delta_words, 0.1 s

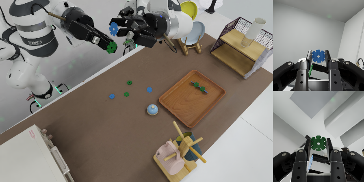R -75 321 354, 69 -6 -72, 54 71 46, 32. L -47 277 373, -67 -43 -61, -56 -25 79, 32. Camera 957, 0 83 55, 100 1 0

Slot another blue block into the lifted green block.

R right 0 tipaway 0 close 32 L down 3 near 4 ccw 1 tipright 1 close 31
